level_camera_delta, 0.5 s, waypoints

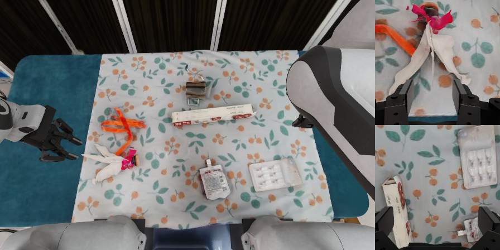R 282 542 267, -1 100 -1, -1 -1 -100, 85. L -354 695 198, 48 86 -14, -1 -16 -99, 40. Camera 839, 0 93 37, 100 0 0

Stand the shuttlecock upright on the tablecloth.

L541563491499500500501
